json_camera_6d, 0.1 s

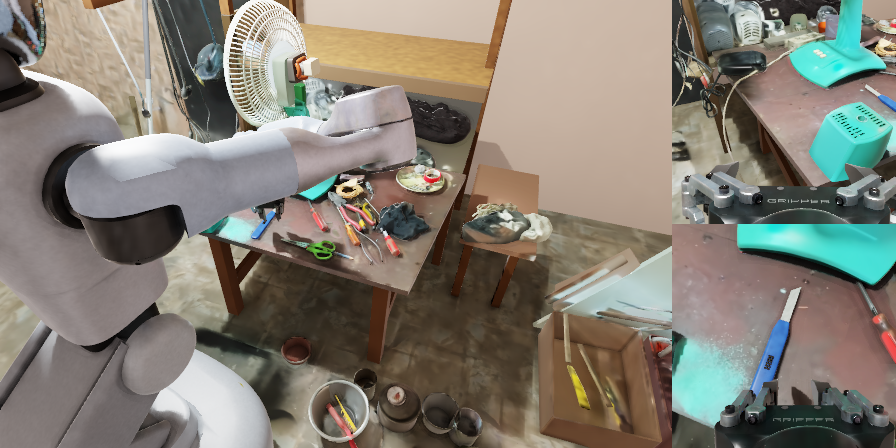R -176 -14 1128, 0 46 89, 100 1 -1, 33. L -550 -102 1092, 57 6 82, 70 48 -53, 103. Camera 766, 0 -76 -65
{"right": {"position": [-0.176, -0.014, 1.128], "rotation": [0.015, -0.888, 0.461, 1.000, 0.014, -0.006], "gripper": 0.033}, "left": {"position": [-0.550, -0.102, 1.092], "rotation": [0.425, -0.875, -0.231, 0.700, 0.479, -0.530], "gripper": 0.103}}

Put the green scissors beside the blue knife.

{"right": {"position": [-0.158, -0.006, 1.118], "rotation": [-0.130, -0.882, 0.453, 0.990, -0.087, 0.113], "gripper": 0.038}, "left": {"position": [-0.550, -0.102, 1.092], "rotation": [0.425, -0.875, -0.231, 0.700, 0.479, -0.530], "gripper": 0.103}}
